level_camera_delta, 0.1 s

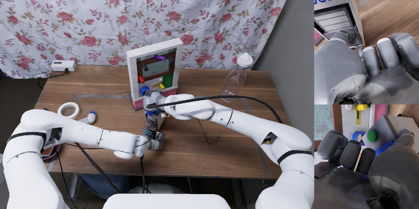R 15 787 572, 31 75 58, 87 1 -49, 70, tips -48 -129 235, -47 -216 236, -13 -144 135, 8 -147 132, 29 -154 129. L 1 884 525, 35 2 94, 46 87 -19, 0, tips -51 161 218, -53 167 219, -25 147 126, -5 153 128, 13 161 121. Camera 968, 1 81 59, 100 -2 0

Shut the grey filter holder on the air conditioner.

R500502498499500500457t500500500i500501500m500500500 L500500500500500500500
